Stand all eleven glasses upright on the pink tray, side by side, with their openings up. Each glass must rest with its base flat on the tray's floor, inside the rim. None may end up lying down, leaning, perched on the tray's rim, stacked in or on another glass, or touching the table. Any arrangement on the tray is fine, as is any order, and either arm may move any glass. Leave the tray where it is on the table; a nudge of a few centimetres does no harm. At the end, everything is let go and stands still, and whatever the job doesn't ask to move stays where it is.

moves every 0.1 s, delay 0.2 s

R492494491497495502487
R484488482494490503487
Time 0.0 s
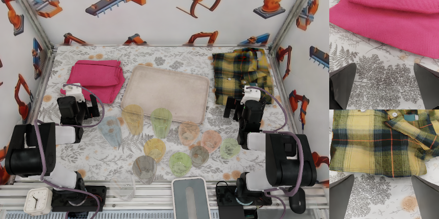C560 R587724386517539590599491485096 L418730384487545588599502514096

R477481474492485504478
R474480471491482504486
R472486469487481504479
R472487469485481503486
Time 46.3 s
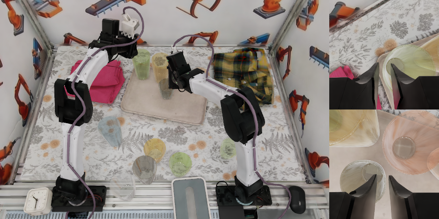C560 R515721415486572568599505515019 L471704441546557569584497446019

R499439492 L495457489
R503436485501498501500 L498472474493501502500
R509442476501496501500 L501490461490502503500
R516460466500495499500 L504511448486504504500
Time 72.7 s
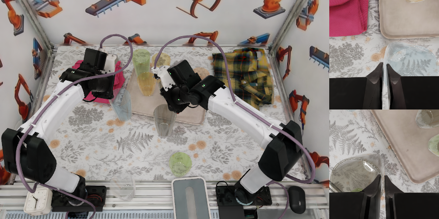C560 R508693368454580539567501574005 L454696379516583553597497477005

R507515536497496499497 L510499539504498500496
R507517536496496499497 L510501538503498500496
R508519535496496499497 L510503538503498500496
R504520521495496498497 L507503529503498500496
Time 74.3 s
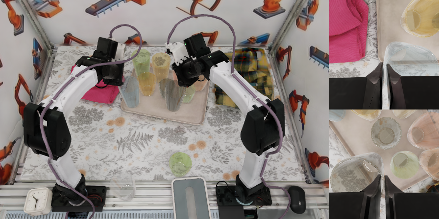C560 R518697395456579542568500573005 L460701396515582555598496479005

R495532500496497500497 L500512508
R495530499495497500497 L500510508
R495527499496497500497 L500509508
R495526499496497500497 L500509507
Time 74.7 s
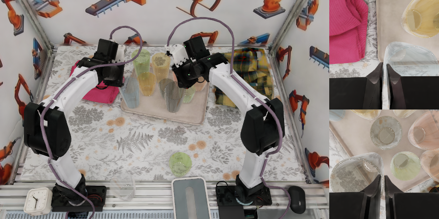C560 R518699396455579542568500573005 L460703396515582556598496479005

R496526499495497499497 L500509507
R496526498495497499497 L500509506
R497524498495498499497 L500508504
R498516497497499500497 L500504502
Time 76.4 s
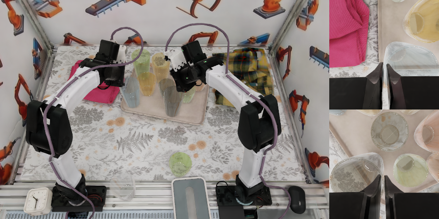C560 R516707395455581537567503575005 L460705398514581557598497480005

R500498500500500500513 L500499500500500500513
R500498500
R500498500
R501498500
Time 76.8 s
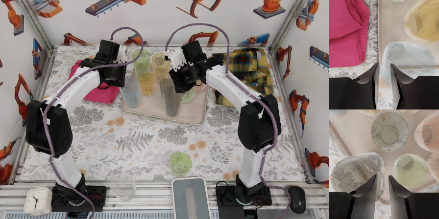C560 R516707395454581537567503575019 L461705398514581557598497480018

R502486498 L499487498
R504474497 L499475496
R506459494 L498459493
R508453491 L497450489
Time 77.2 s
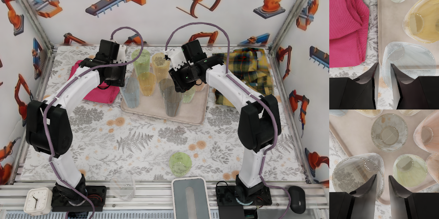C560 R516706396454581538567503575019 L461705398514581557598497480018

R510463480497500498500 L497458473497503501500
R511476470496500498500 L497470459496507502500
R511494460494501497500 L498486445494510502500
R510502456495501498500 L499492441495513502500
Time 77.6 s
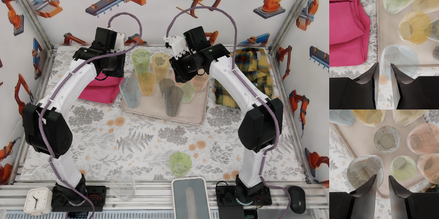C560 R516690396453578541567501575019 L462691399516579560598496479018

R508510454495502498500 L500500439496515502500
R506514456496502498500 L502503441496516502500
R504513462498503499505 L503505442497517501505
R504512467500504499505 L504504445497518501505
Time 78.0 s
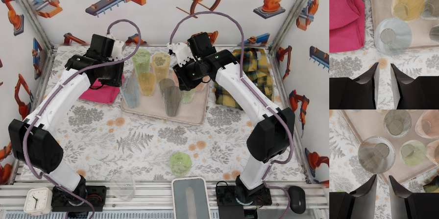C560 R519689384453580537566504575019 L461687385519580557596498471018

R504511469501505500506 L504505445497519500505
R504511470502505500500 L504505445498519500500
R504511471502505499500 L504507443497519500500
R504512472502505499500 L503507443497520501500
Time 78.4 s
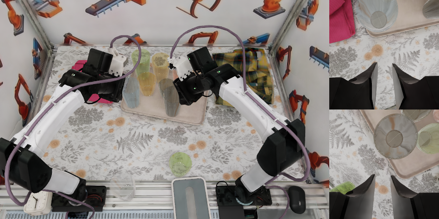C560 R519693372452581534565507575025 L462688370526580554591498458024

R504513472502506499500 L504507444497520501505
R506515472501506499500 L503509443497520501505
R506514472501506499500 L502511442496520501500
R506514473502506499500 L501511442496520501500
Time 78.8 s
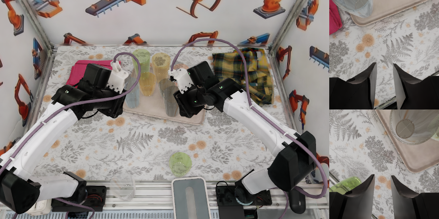C560 R520696361452581534566507575026 L464688356535579550583499444028

R506515472502506499500 L501511443496520501500
R506516472502506499500 L501512443496520502500
R506516473502507499500 L500513443496521502500
R507516473501507499500 L500513444496521502500
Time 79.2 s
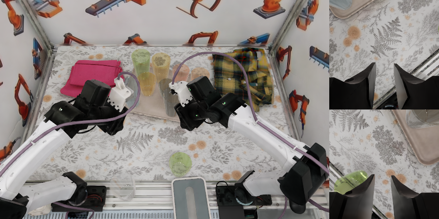C560 R520699351452581534566508575026 L465689342543579544572499431029

R507516473501507499500 L498513444496520502500
R508516474501507499500 L498512444496520503500
R507513484502507499500 L496511459496514503500
R507513486502507499500 L494511464496512504500
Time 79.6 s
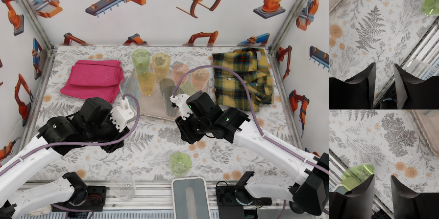C560 R520702340452581534566508574026 L467691327551579534557499418029

R506513488502508499500 L493513468495509504500
R507515485502507498500 L493513466496510504500
R507512492502506498500 L491511475497506504500
R507511495502507499500 L490511480497504504500
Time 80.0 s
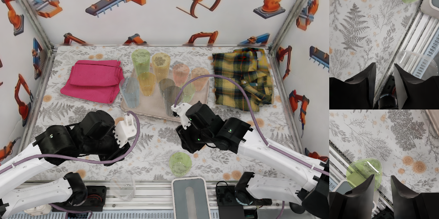C560 R521704334452581534567509574026 L469691317556579525543498410029

R507511496502506498500 L490512484498503504500
R507511494502505498500 L490513483498504504500
R506510495502505498500 L490512484498503504500
R507511496502506498500 L490511487498502504500
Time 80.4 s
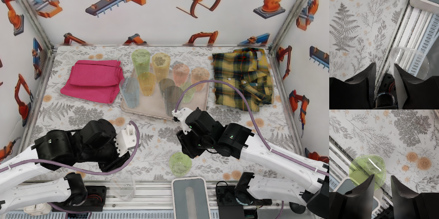C560 R521706330452581535568509573026 L470692311558579520536497407029

R508511496502505498500 L490511488498502504500
R508511497502505498500 L490512488498502504500
R507510497502505498500 L490512488499503504500
R507510499502505498500 L490510491499501504500
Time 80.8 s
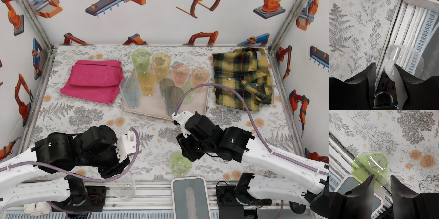C560 R521706328452581535568510572026 L470693308559579517532497405029

R507510501502505498500 L490509495499500504500
R508509503502505498500 L489509497499499504500
R507509503503505498500 L489509498499499504500
R507508503503504498500 L489509498499499503500
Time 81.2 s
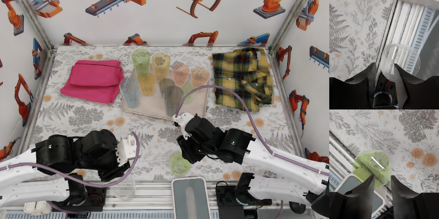C560 R521707327452580535569510572026 L470694306559579516529497404029

R507509503503504497500 L490508498499499503500
R505506503502503498500 L491507498499500503500
R502503503502502499500 L494504498
R501501502 L496503499
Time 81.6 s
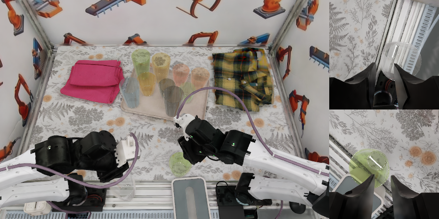C560 R523708327454581537570508571026 L469695305558580515530497405029

L498502500
hold
hold
hold
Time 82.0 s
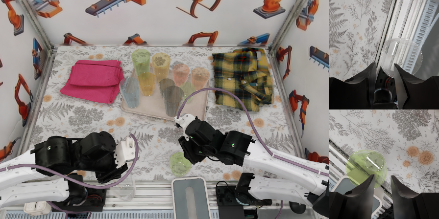C560 R523709328455580539572507569026 L467696305556581515530497405029

hold
hold
hold
hold
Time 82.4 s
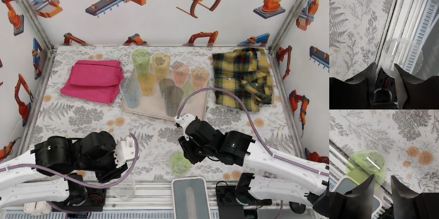C560 R523709328455580539572507569026 L467696305556581515530497405029

R498514501 L503513502
R496528504 L504526504
R496533504 L506531504
R494529505 L511523504501501496500
R492515505 L514508503502501493496
R492506505 L515498503502501493500
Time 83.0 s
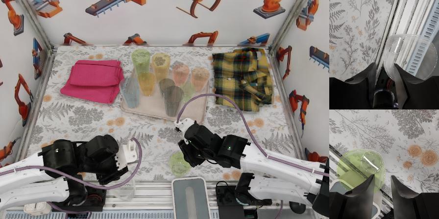C560 R524717327456581538572506569026 L465706306551585515531498405029

R493501504 L513493502502501493500
R496502503 L511493502501501495500
R498503501 L510494501501501495500
R499503501 L509495501501501496500
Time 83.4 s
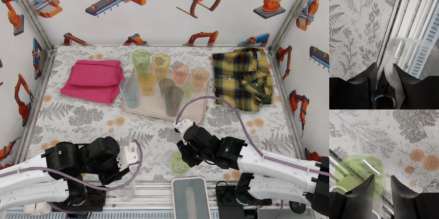C560 R522719328454580539572507570026 L466708306553583516531498405026

R500502500498499499495 L508494500500501496494
R500500500499500500495 L505495500500501498494
R499499500499499500476 L503496499500501498476
R499498500499499500479 L503496499500501499480
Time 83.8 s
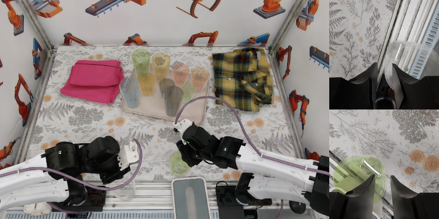C560 R522720329455580539572506569023 L468707307555582516531498405022

R499498500499499500491 L502496499500501499492
R499498500 L502497500
R499498499 L502496500
R499498499 L502496500
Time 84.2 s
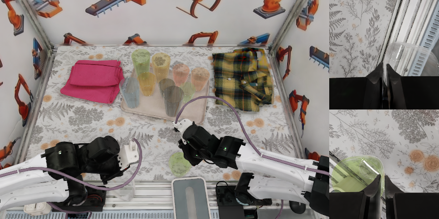C560 R522720329455581539572507569005 L468707307556581516531498405005

R499492499 L501490500
R499485499 L502483500
R499470500 L501468499
R499457500 L499459498
R501466499 L496472497
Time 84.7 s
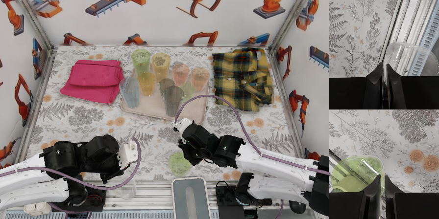C560 R522718329455581538572507570005 L469703307558580517531498405005

R504482497 L493489496498500504496
R508498495 L490506495497499506496
R508500495 L491508496497499506496
R504498497 L494506497498499504496
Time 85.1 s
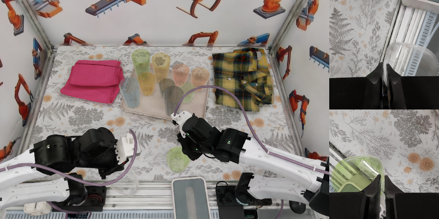C560 R520708330454580539571507570005 L470693308561578518530498405005

R503497498 L495505497498499504496
R502496499 L496504498498499503496
R500496499 L497503499498499502496
R499496500 L498502500
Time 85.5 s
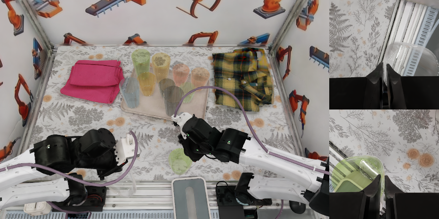C560 R522709329456582538571506570005 L469694307558579517530498405005

R499496500
R499497501
R499498501
R499498501
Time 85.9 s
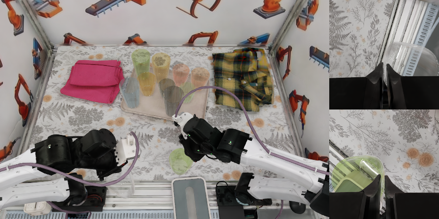C560 R522709329456581538571507570005 L468695307557580516530498405005

hold
hold
hold
hold
hold
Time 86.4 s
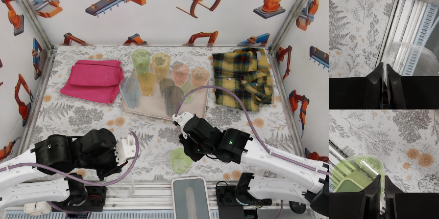C560 R522708329455581538571507570005 L468695306557580516530497405005

R503500510 L503500514
R506501519 L505500529
R508501527500501500496 L508500540
R507502529 L514496543503506499496
